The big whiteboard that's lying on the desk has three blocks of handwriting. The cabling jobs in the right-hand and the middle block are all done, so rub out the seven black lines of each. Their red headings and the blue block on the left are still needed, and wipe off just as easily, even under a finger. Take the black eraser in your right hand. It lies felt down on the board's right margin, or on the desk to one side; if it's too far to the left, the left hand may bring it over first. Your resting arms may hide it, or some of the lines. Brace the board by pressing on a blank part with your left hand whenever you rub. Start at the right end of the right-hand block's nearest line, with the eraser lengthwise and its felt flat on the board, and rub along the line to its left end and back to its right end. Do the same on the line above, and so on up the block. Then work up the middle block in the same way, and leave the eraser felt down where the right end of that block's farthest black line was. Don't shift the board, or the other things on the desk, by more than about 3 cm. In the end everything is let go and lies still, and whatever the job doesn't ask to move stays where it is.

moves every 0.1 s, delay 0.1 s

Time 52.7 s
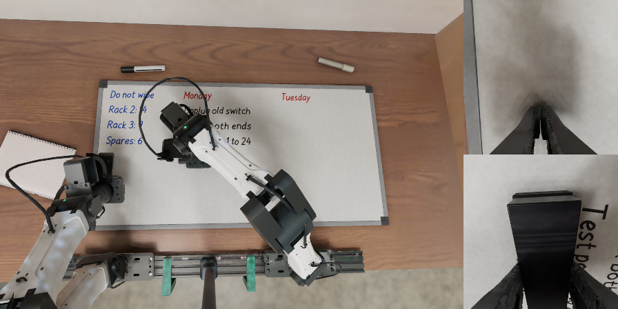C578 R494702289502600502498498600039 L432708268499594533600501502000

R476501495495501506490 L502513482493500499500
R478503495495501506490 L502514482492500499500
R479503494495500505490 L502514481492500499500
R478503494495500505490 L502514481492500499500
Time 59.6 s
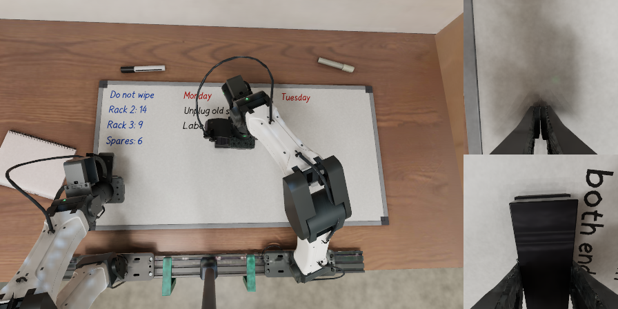C578 R524702302493600497499503600039 L432708268499594533600501502000

R534503502497498504490 L502513482493500499500
R523501514497498504490 L502513483493500499500
R520501527497498505490 L502514481492500499500
R512500530498499505490 L502514481492500499500
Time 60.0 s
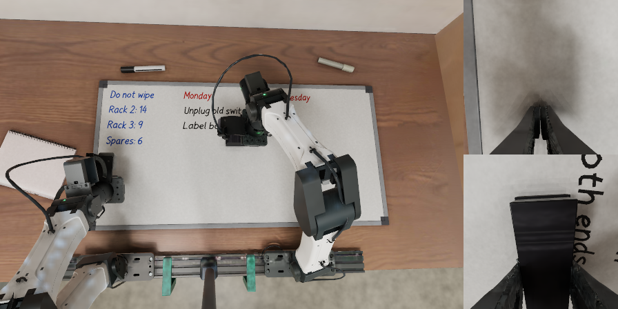C578 R532702306492600496499504600039 L432708268499594533600501502000

R489499523500499506490 L502513481492500499500
R472501517500499506490 L502513481492500499500
R473503513500500506490 L502513482493500499500
R463505507499500506490 L502513482493500499500
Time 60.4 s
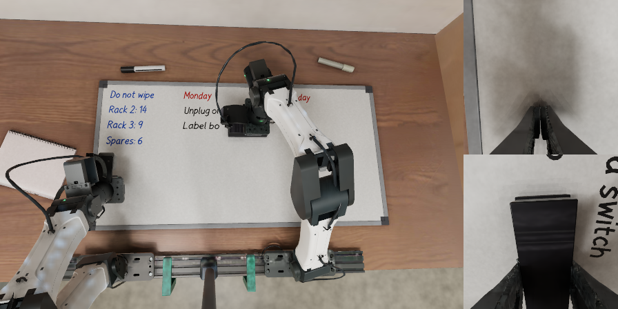C578 R529702313492600496498503600039 L432708268499594533600501502000

R455503502498500507490 L502514482492500499500
R449503500497500508490 L502514481492500499500
R445502498497500508490 L502513481492500499500
R445501497496501508490 L502513482492500499500
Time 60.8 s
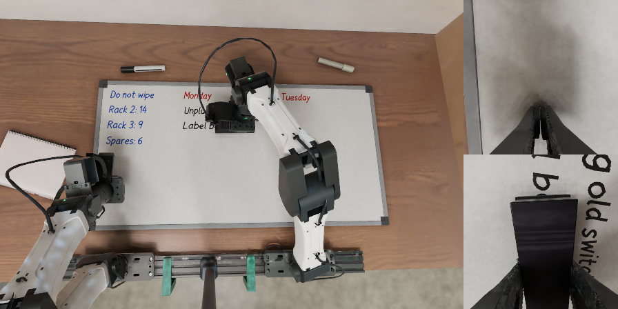C578 R518702314491600499497501600039 L432708268499594533600501502000

R446503496495502508490 L502513482493500499500
R446505496496502509490 L501513483493500499500
R447504495495502508490 L502514482492500499500
R448505494494502508490 L502514481492500499500
